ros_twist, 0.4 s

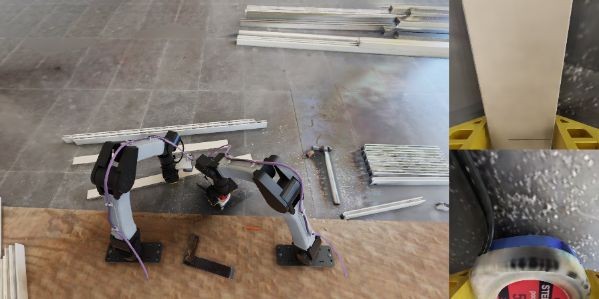R 228 -9 12, -3 -3 -100, 63 -78 1, 70. L 332 221 -4, -1 0 -100, -96 -27 0, 40. Camera -156 -41 910, 57 3 -82, 2 -100 -2

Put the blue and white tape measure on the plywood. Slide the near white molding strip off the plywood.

right_twist: {linear: {x: 0.000, y: 0.000, z: 0.026}, angular: {x: 0.00, y: 0.00, z: 0.00}}
right_gripper: {position: 0.029}
left_twist: {linear: {x: 0.001, y: 0.000, z: 0.007}, angular: {x: 0.00, y: 0.00, z: 0.00}}
left_gripper: {position: 0.000}
